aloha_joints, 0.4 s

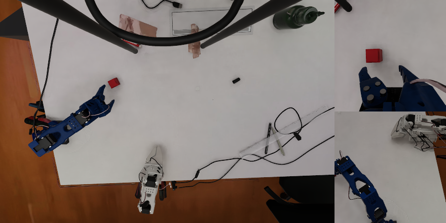R joints -33 22 -12 59 82, 236 165 67, 30 20 -93, 40 -91 -7, 55. Camera 448 292 767, 0 -25 -97, 100 0 0
[-0.583, 0.379, -0.203, 1.031, 1.437, 0.48]

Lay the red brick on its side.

[-0.642, 0.574, -0.501, 1.142, 1.421, 0.47]
